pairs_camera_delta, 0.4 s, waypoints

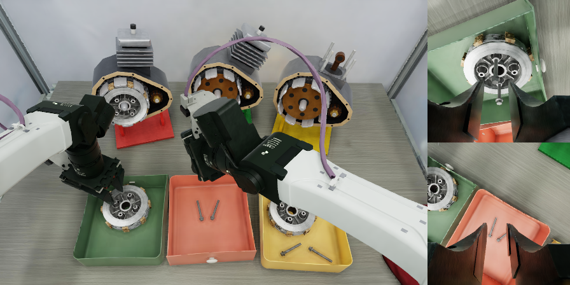R -26 40 629, -44 -10 89, 83 -42 37, 23. L -236 114 694, -15 55 82, 35 -75 57, 31. Camera 709, 0 -60 -80

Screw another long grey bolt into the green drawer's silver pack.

R: grip=-1 | L: position x=-7 y=+6 z=+9 rotation rx=+0.6 ry=-0.2 rz=-0.5 grip=+1
